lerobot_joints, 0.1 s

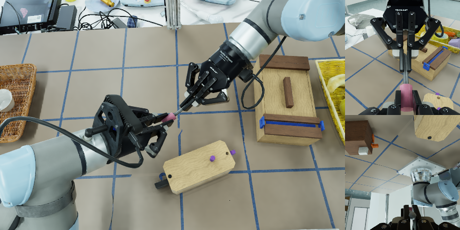R joints 93 -79 87 -60 -44 40, 416 -23 340, -49 69 -53, -82 -58 -1, 8. L joints -97 -68 -138 -17 51 31, 379 29 338, 49 -68 -54, -81 -58 -1, 18. Camera 174 -3 817, 41 3 -91, -3 -100 -4
{"right_j1.pos": 93.2, "right_j2.pos": -78.7, "right_j3.pos": 86.6, "right_j4.pos": -59.5, "right_j5.pos": -44.4, "right_j6.pos": 40.3, "right_grip.pos": 9, "left_j1.pos": -96.7, "left_j2.pos": -68.2, "left_j3.pos": -138.1, "left_j4.pos": -17.1, "left_j5.pos": 51.5, "left_j6.pos": 31.0, "left_grip.pos": 21}

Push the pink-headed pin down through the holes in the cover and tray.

{"right_j1.pos": 93.2, "right_j2.pos": -78.7, "right_j3.pos": 86.6, "right_j4.pos": -59.5, "right_j5.pos": -44.4, "right_j6.pos": 40.3, "right_grip.pos": 4, "left_j1.pos": -96.7, "left_j2.pos": -68.2, "left_j3.pos": -138.2, "left_j4.pos": -16.9, "left_j5.pos": 51.5, "left_j6.pos": 31.0, "left_grip.pos": 0}
